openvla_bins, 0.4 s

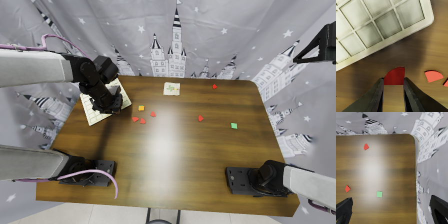R 370 -129 258, 3 -1 100, 100 5 -3, 90. L -231 0 484, 1 47 88, 99 -10 4, 23. Camera 480, -2 -45 -89

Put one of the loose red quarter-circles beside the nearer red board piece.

128 128 128 128 128 128 255 99 103 141 127 117 103 36
